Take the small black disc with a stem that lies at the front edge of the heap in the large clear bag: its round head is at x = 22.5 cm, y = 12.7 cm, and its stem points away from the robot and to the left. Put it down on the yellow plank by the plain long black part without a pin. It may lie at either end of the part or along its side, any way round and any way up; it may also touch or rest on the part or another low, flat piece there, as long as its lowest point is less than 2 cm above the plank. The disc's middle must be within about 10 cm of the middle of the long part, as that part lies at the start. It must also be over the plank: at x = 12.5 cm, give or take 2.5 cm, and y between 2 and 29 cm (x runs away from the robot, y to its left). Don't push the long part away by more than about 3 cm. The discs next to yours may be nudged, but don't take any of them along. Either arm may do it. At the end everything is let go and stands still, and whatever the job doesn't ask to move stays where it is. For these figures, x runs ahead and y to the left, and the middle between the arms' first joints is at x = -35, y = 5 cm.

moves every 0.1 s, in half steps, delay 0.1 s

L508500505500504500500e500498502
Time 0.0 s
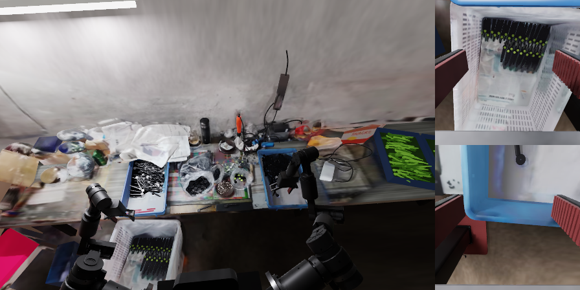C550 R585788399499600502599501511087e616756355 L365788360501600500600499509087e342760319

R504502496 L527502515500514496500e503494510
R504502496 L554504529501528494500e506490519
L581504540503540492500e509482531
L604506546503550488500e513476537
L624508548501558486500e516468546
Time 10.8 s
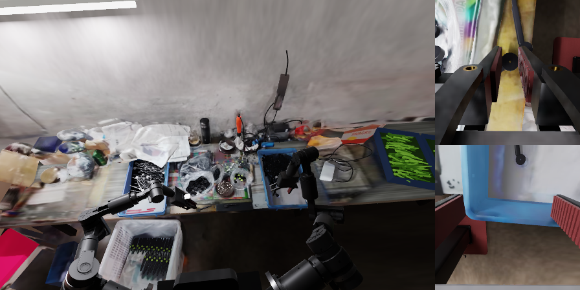C550 R585788399499600502599501511087e616756355 L457813393546588509518500402018e347735342

L498510500
L500508500
L500508500
L500508500
L498508498
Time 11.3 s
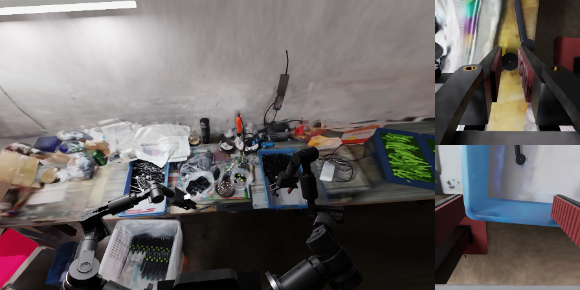C550 R585788399499600502599501511087e616756355 L456815393546588509518500402018e347735341

L498506498
L500506500
L500506500
L500506500
L500506500
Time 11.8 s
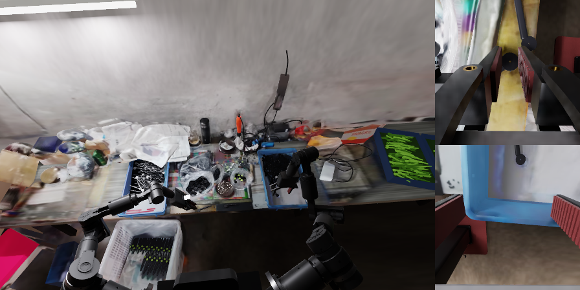C550 R585788399499600502599501511087e616756355 L456817393546588509519500402018e347736341

L500504498
L498504498
L500506500
L500506500
L500506500
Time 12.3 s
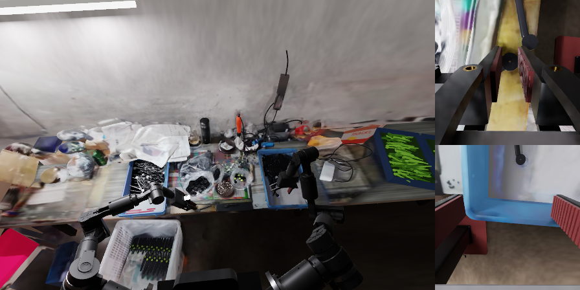C550 R585788399499600502599501511087e616756355 L456818393546588509518500402018e347736341

L500504500
hold
hold
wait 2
L500500500500500500518
L498500500500500500518
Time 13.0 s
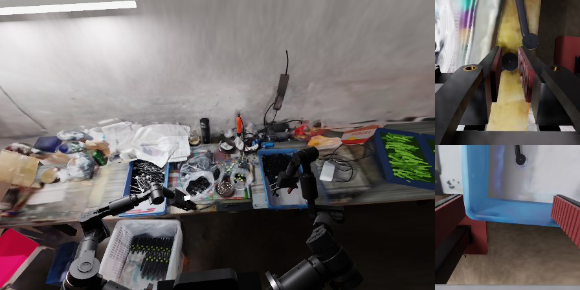C550 R585788399499600502599501511087e616756355 L456818393546588509518500402020e347736341

L500502498500500500514
hold
hold
hold
hold
L500488500500500500525
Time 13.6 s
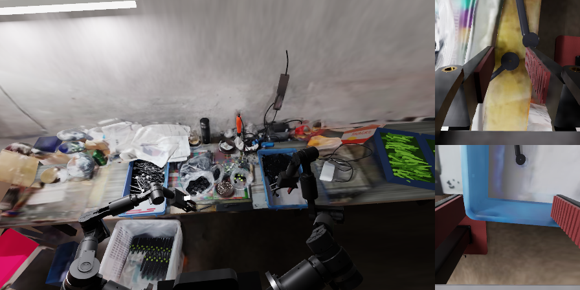C550 R585788399499600502599501511087e616756355 L456819393546588509518500402035e347736341

L500476500500500500525
L500470500500500500517
L500470502
L500470502
L500470502
